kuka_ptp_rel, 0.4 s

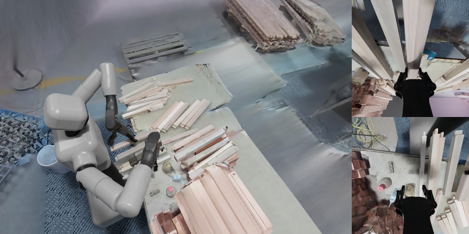R joints 131 50 -134 -115 13 -39 71, 299 -220 142, -14 0 -99, 0 100 0, 61. L joints -115 17 122 -133 4 26 -62, 266 45 71, 33 0 -95, 0 100 -1, 36. Camera 247 -653 1238, 25 51 -82, 89 -45 -1

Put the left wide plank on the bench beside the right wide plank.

R: GRIP(61.5)
L: PTP_REL {A1 3.02, A2 -3.57, A3 4.60, A4 1.49, A5 2.27, A6 3.44, A7 3.67}
L: GRIP(0.0)
